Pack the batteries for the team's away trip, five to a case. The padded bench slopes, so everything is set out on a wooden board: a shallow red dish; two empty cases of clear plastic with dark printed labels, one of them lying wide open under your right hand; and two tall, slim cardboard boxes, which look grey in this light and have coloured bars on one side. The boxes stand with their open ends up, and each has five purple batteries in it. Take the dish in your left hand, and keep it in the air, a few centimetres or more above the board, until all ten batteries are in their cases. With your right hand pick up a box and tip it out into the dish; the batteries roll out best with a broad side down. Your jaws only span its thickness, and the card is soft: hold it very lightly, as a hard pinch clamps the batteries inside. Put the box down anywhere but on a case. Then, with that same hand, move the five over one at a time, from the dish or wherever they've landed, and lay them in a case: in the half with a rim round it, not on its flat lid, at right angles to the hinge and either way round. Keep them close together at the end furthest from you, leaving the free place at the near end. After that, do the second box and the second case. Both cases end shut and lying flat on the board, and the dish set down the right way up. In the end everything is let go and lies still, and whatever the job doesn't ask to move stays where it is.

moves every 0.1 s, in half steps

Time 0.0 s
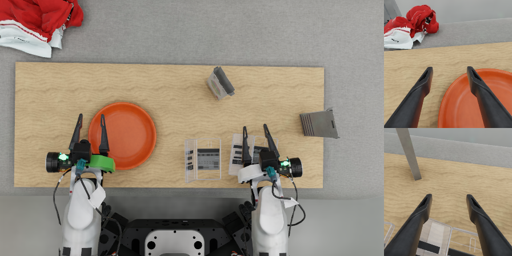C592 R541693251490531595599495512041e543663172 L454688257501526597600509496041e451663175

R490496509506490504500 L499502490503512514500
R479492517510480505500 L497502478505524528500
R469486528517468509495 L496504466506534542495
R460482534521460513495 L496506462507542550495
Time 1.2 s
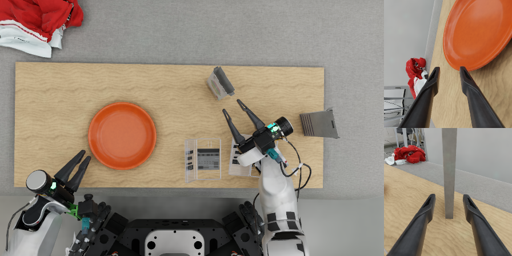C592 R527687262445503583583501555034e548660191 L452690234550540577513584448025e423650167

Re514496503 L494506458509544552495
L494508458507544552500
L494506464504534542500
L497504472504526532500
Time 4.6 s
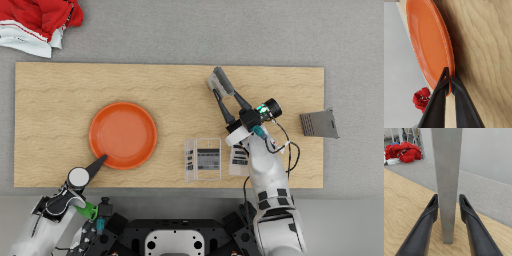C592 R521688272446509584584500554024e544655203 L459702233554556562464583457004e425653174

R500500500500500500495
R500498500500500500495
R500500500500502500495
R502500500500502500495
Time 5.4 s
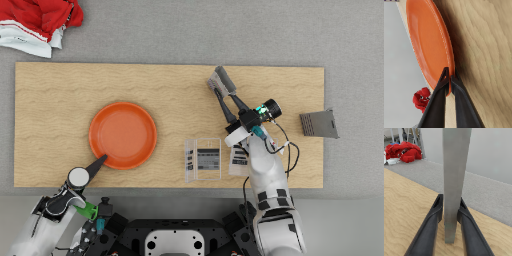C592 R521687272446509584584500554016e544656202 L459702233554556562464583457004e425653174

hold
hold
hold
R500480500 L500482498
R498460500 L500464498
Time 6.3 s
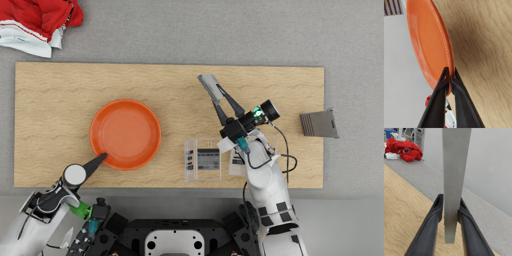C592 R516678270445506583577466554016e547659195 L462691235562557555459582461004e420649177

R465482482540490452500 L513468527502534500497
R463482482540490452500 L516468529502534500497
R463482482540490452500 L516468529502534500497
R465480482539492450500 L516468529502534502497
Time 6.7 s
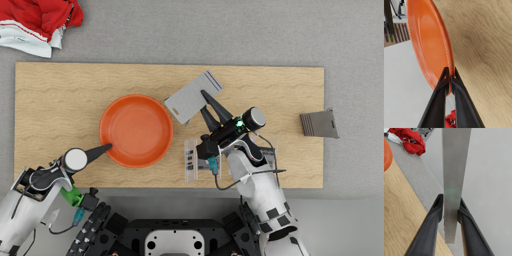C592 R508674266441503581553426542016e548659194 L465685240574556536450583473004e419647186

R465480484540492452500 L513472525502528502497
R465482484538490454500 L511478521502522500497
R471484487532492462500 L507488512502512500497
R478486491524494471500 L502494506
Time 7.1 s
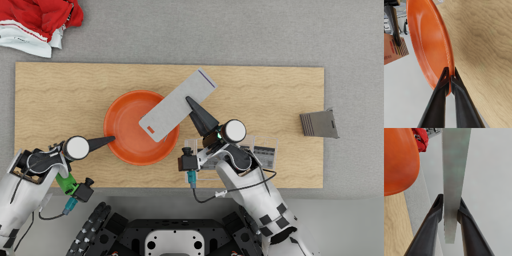C592 R502671263437503578524406523016e550659194 L467681244578557527447582481004e420646192

R488492495513498485500
R498496498
hold
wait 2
R492502504513498485500
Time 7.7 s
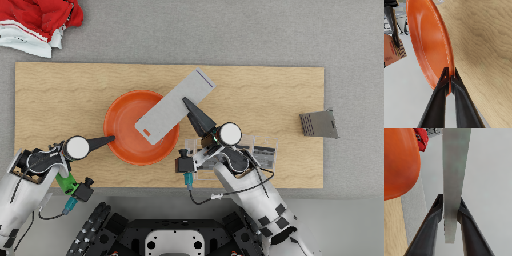C592 R501670263437502577518403517016e550658195 L467681244578557527447582481004e420646193

R484506509525498473500
R482502501532500466500
R483498491536500464500
R483490487540500462500
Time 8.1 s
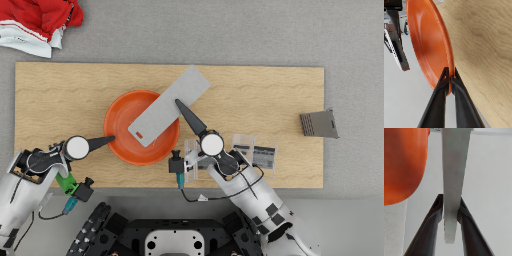C592 R497670262437499578492401492016e550658196 L467681244578557527447582481004e420646193

R485484487542500458500
R483476485544498456500
R483470483546498454500
R487478489532500468500
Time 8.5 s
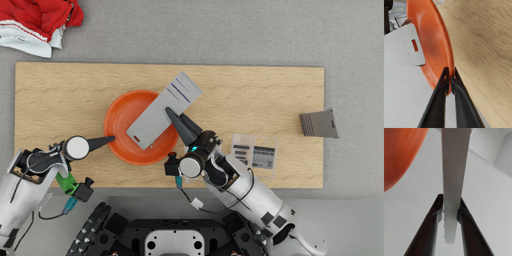C592 R494666259436495576462416462016e552657197 L467681244578557527447582481004e420646193

R494490494517500483500
R504496504508500492500
R513498513
R517500517
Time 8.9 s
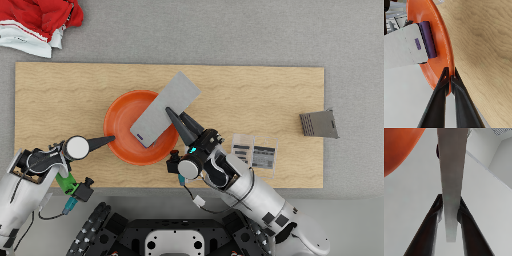C592 R495665260435495576457420458016e553656198 L467681244578557527447582481004e420646193

R519500519
R519500521
R519498521
R523494523494500504500
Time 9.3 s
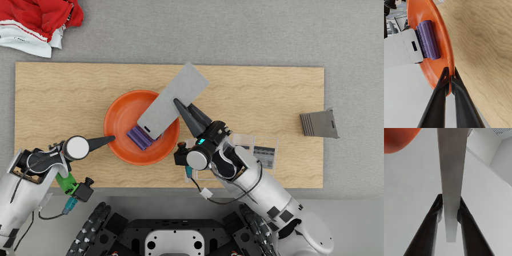C592 R499664264435495576458419459016e554655200 L467681244578557527447582481004e420646193

R529492526490500509500
R544500542467506522500
R557510557444508535500
R559512557440508533500
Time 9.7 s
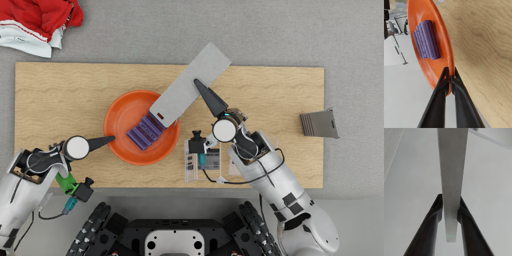C592 R508665273438506578474404487016e555652203 L467681244578557527447582481004e420646193

R555514553439508527500
R532508530467504514500
R507498510494502502500
hold
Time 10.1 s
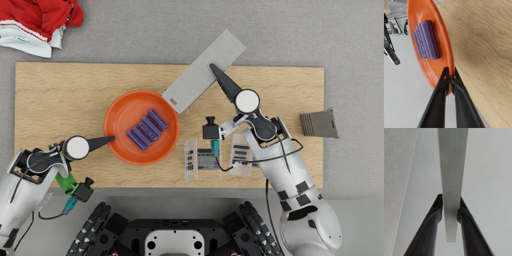C592 R514667278439516577483402507016e555650206 L467681244578557527447582481004e420646193

hold
hold
R518506495490502495500 L500508500
R538510490481506489500 L500518500
R567516484473512481500 L500524502498498498497
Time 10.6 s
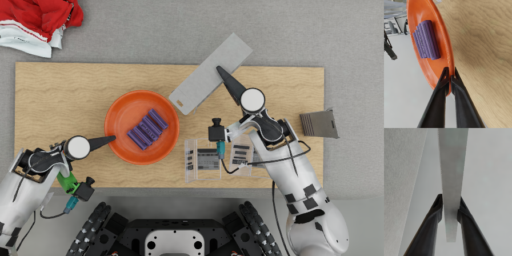C592 R519668277443528577477404518016e559649204 L467683244578556527447583481004e421647193

R583522480463514476500 L500526502
R587528477456516470500 L500526502
R583532476454518468500 L500524502
R539554482467514478500 L500520502
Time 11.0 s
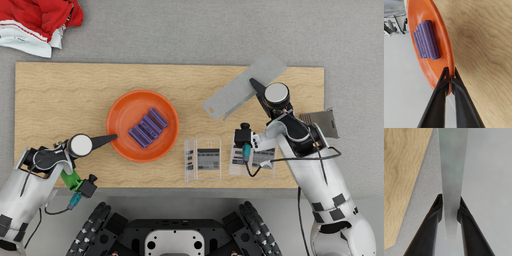C592 R535676272461562568463421550016e566646202 L467689244578556528448583480004e423649194

R497572488479508485500 L500516500
R462580492485504491500 L500508500
R444574497492504496500
R450556499
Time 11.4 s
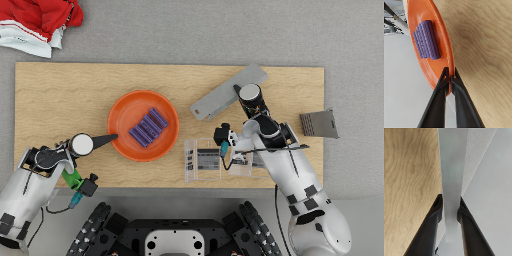C592 R528691271467570564461429558016e558650204 L467690244578556528448583480004e424650194

R466542500498500498500e467502518
R484532501e479498515
R494524502
R498512500500500500514
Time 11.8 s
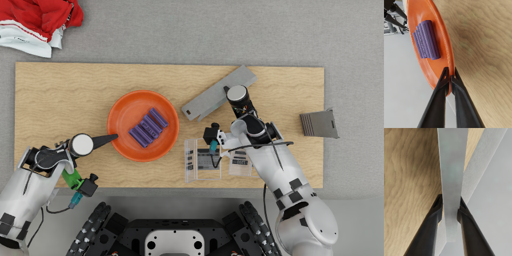C592 R525698271468570563461429559019e553650207 L467690244578556527448583480004e424650194

R500502498500500500512
R500500498500500500506
R504500500
R502500500
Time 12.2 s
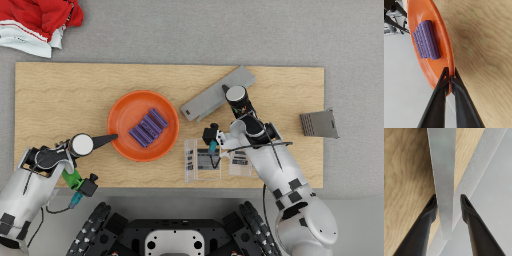C592 R525698271468570563460429558028e553650206 L467690244578556527448583480004e424650194

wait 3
R504498498
R504494496
R511482483
R519468473
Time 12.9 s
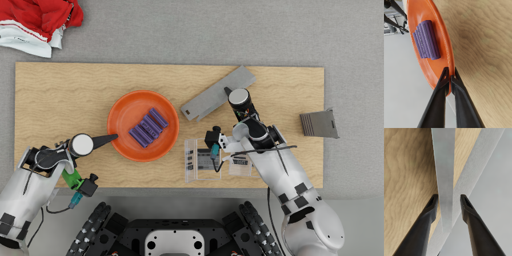C592 R526694268468570563460429558028e557651204 L467690244578556527448583480004e424650194

R512466469492508506500
R498466470487518513500
R471470478477532525496
R451474483468544536500e472516497
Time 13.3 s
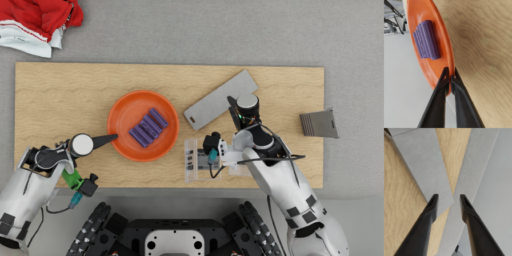C592 R524688263470575559483435574026e558653199 L467690244578556527448583480004e424650194

R437476483466548540494e464514504
R439474483466550540500
R435478483468548540495
R433484483466548540500
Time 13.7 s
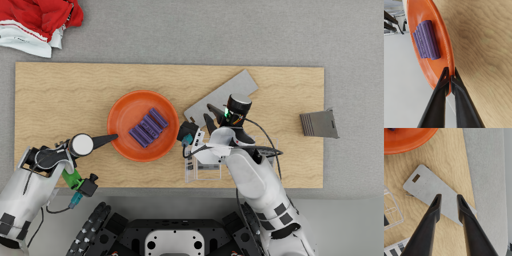C592 R513684260469580552524453585020e548657198 L467690244578556527448583480004e424650194

R423490480466548542500e444506503
R417494476466550542500e448500505
R425500480466544534500
R427504480468542534500
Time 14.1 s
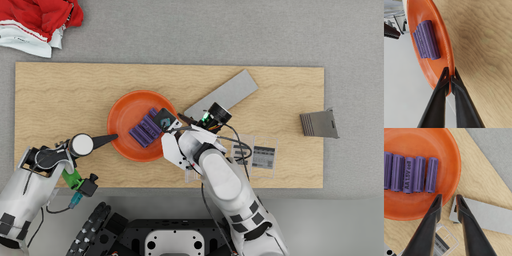C592 R495682255463582543567492574018e535658198 L467690244578556527448583480004e424650194

R451520487481524521500
R472532491494506506500e502498506
R490520495e515498509
R502506500
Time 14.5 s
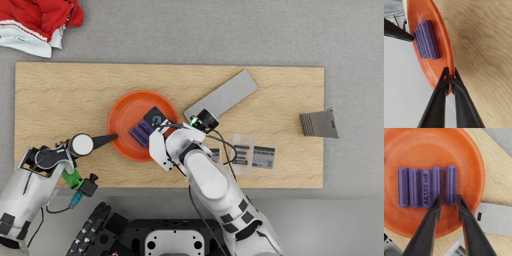C592 R490687253461582541573500569018e532657198 L467690244578556527448583480004e424650194

hold
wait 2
R496512506
R495524512
R493520510
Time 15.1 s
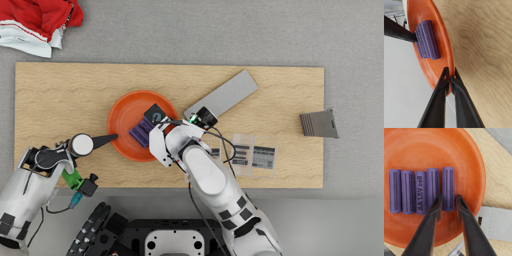C592 R490690255461582541573500568018e532657200 L467690244578556527448583480004e424650194

R492514508e507490520
R491510513e507486526
R495510518
R495504510500498500489
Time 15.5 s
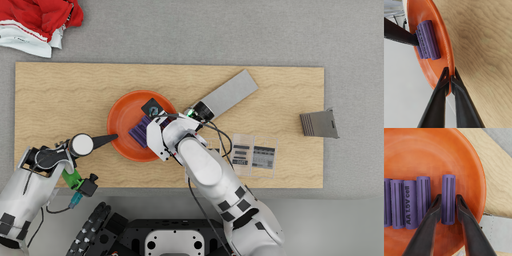C592 R489692258461582541573500569015e532654204 L467690244578556527448583480004e424650194

R496498502500498502489
R498498500500500502495
R498500500500500500495e508498506
R500500500500500500495e508498506
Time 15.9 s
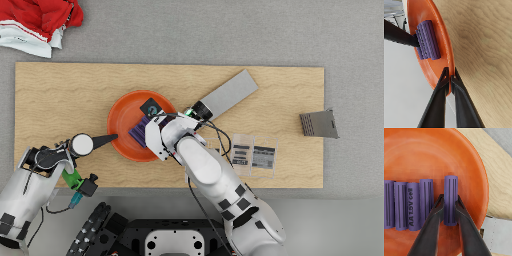C592 R488692258460582541572501569013e532654205 L467690244578556527448583480004e424650194

hold
hold
hold
hold
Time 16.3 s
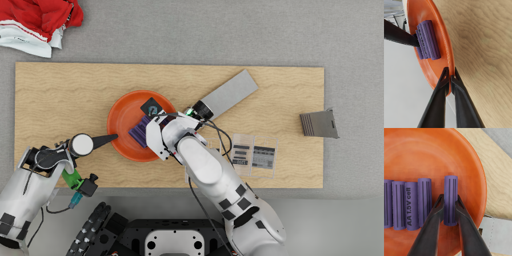C592 R488692258460582541572500569013e533654205 L467690244578556527448583480004e424650194

hold
hold
hold
R506476496502496500490
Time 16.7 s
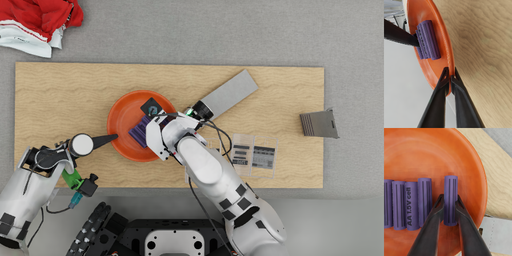C592 R488691257460582541572500570013e534654204 L467690244578556527448583480004e424650194

R512452493502492500490
R537466476504472504490
R560482459508450506490
R579500450508444502490
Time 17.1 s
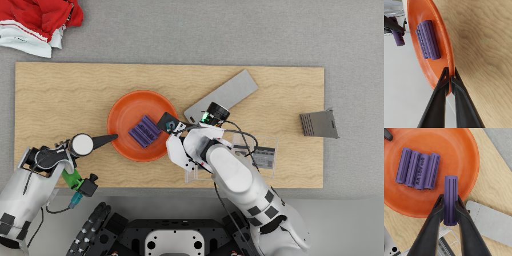C592 R497684251447579532550498587013e547655202 L467690244578556527448583480004e424650194

R581504450510442503490
R579512450510440503490
R577516450508438504490e592450499
R558544465506456502490e565450517
